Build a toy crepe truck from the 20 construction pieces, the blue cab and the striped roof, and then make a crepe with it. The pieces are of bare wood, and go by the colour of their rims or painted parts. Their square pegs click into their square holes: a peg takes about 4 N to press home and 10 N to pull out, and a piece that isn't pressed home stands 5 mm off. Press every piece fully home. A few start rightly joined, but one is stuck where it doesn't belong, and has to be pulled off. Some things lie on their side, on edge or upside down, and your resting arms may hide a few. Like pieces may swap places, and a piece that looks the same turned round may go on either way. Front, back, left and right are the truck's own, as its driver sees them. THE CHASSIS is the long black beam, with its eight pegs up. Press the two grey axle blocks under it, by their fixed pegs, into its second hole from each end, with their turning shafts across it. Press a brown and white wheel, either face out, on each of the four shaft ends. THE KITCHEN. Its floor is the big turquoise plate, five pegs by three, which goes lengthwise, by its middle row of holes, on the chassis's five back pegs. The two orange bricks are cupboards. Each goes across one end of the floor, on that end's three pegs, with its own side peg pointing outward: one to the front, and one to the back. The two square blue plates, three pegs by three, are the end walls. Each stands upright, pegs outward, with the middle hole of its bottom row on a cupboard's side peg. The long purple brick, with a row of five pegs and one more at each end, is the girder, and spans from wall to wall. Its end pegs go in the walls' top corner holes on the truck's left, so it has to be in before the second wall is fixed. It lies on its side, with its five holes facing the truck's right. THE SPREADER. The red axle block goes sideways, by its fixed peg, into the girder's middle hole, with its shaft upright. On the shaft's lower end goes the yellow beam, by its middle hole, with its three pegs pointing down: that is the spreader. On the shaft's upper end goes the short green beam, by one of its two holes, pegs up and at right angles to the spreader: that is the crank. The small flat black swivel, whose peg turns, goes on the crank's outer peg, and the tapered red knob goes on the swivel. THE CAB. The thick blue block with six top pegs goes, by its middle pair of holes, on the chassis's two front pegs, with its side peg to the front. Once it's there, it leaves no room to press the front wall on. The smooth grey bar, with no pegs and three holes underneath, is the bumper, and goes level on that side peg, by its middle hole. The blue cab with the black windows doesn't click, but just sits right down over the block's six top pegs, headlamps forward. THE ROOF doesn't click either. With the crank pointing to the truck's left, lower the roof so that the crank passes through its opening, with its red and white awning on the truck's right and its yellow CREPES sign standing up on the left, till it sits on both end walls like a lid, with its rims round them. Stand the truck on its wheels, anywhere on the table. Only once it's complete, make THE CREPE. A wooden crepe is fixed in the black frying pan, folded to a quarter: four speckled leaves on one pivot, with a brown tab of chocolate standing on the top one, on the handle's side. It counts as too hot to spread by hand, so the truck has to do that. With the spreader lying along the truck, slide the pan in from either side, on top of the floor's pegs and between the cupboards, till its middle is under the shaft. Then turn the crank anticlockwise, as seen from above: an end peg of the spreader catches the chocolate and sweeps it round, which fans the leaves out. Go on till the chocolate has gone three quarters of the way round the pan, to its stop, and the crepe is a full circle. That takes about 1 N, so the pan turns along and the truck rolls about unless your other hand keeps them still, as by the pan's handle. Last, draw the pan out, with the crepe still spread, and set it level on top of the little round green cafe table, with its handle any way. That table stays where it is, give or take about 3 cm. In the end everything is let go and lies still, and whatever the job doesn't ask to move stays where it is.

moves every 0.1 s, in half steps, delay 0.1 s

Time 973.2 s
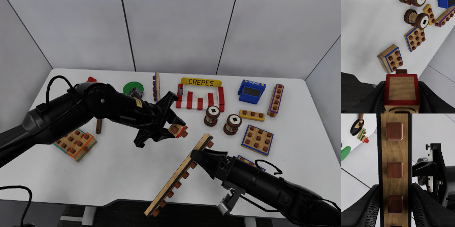C556 R511614296416513552459423452031 L505616314565574517560436548031

R505492486 L519504456484510497490
R505492486 L519502456484508497490
R505492486502498506490 L519502458484508497490
R503492486502498506490 L517504461486508497490
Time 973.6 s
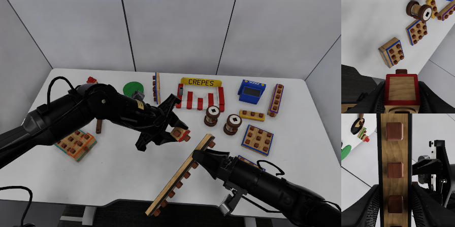C556 R512614296416513553458423452031 L506615311566574513560437550031

R501490484502498506490 L513504465488508499490
R499488486502498506490 L512504469488508499490
R499490486502498506490 L510506471490506501490
R497492486502496506490 L510506473490506501490
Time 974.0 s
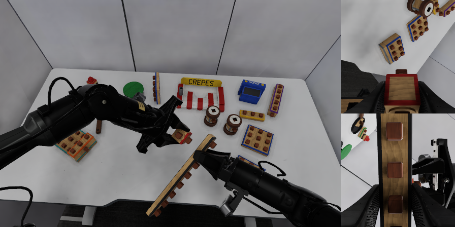C556 R512614296416512553458423452031 L507615309567573511560438550031

R497492488 L510504475490506501490
R497492490 L508504475492506501490
R500492494 L508504479492504499490
R500496496 L507502487494502498490
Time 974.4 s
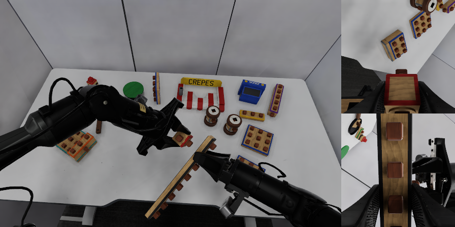C556 R512613295415510552460422451031 L508616307567574508561439550031

L504502494
L500504496
hold
hold
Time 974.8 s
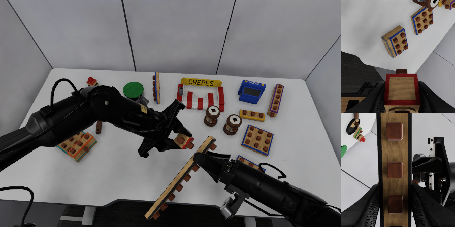C556 R512613294415510552461422451031 L508616306568574506561440551031

hold
L500508502498498502490
L500516502494496502490
L502526502490494503490
L502532504490492505490
L502542506486490505490
L503546508484486505490
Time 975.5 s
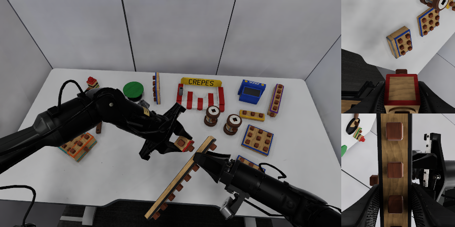C556 R512613294415510552461422451031 L508620305566575503561444556031

L503560508481482507490
L503570510477478508490
L501580508473474510490
L498586506471472512490
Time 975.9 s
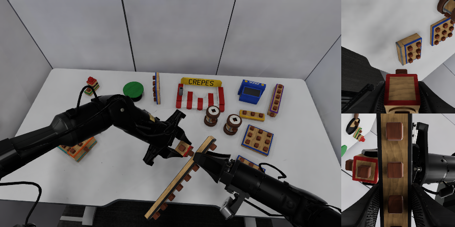C556 R512613294415510552461422451031 L508630305562579500558455567031

L498564506479478510490
L494564504479478510490
L492570501477476510490
L492558501481478509490
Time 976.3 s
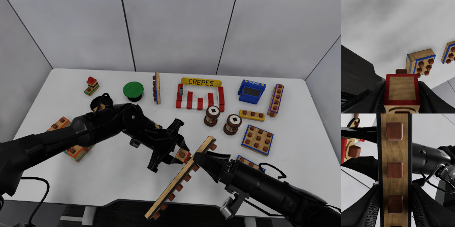C556 R512613294415510552461422451031 L508642304557582495552469580031

L490566501479476512490
L488572499479474512490
L488560499483478509490
L486562497483478511490
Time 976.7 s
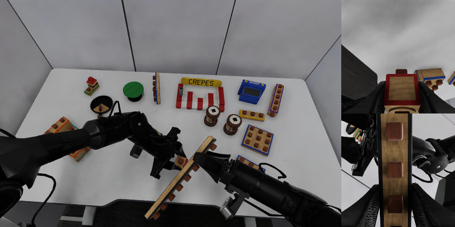C556 R512613294415510552461422451031 L506653302552585491543483588031

L486560497483478511490
L488548499487482509490
L488546499489486509490
L490542499490488507490
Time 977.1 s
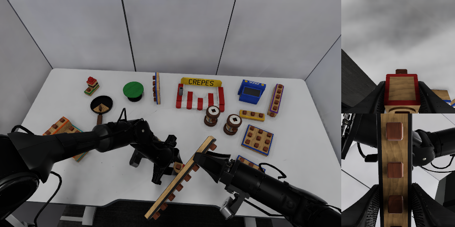C556 R512613294415510552461422451031 L504662300548587488535493593031

L490542501492488505490
L490538501494490504490
L492532505498494502490
L492526505
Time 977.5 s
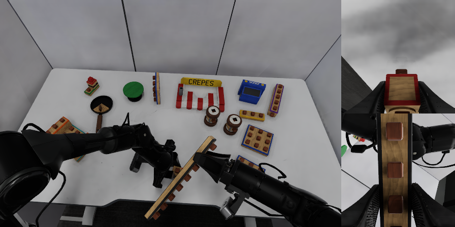C556 R512613294415510552461422451031 L503668299546588486530499595031

L494524504
L492522507500498502490
L492520507
L492520507
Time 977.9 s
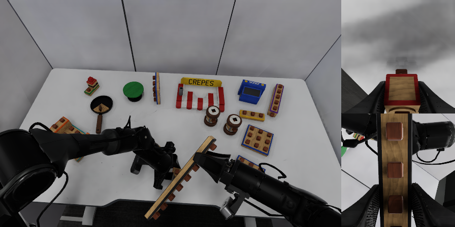C556 R512613294415510552461422451031 L503671299546588487529499596031

L492516505
L492512505
L492508505
L494504506
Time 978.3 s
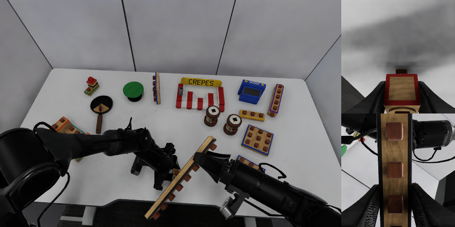C556 R512613294415510552461422451031 L503673299546588487529499596031

L494504506
L494504506
L492504507
L494504504
L496502504
L496502502
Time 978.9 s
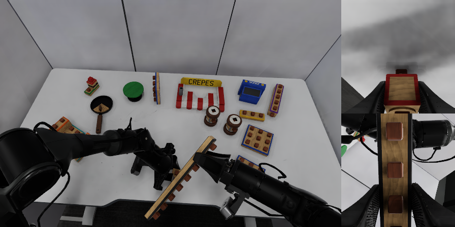C556 R512613294415510552461422451031 L503673299546588487529499596031

L496502502
L496502502
L496502502
L496502500
hold
L498502500500500502514
L498502500500500502512
L498502500500500500510
hold
